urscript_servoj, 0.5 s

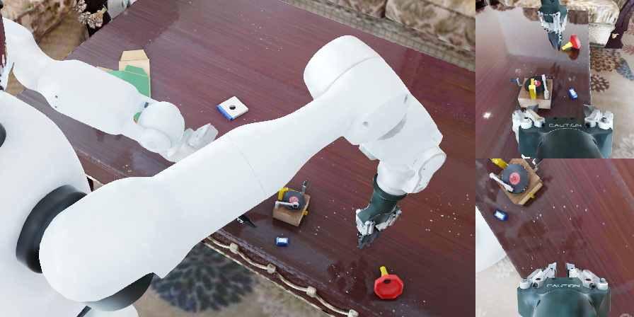R joints 47 64 -146 66 87 -14 -47, 478 -395 40, -16 3 -99, 84 -52 -15, 19. L joints -3 -63 71 -90 -57 17 7, 427 -168 43, 15 -76 -64, -98 -19 0, 85. Camera -165 -493 1064, 52 34 -78, 54 -84 0
servoj([0.8237, 1.1105, -2.5396, 1.1497, 1.5147, -0.2460, -0.8276]) # right
rq_move(208) # right
servoj([-0.0593, -1.0967, 1.2410, -1.5626, -1.0008, 0.2893, 0.1257]) # left
rq_move(40) # left

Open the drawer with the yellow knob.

servoj([0.8240, 1.0348, -2.5000, 1.1518, 1.4495, 0.0047, -0.8638]) # right
rq_move(210) # right
servoj([-0.1212, -1.1487, 1.2253, -1.3537, -0.9770, 0.2410, 0.3544]) # left
rq_move(39) # left
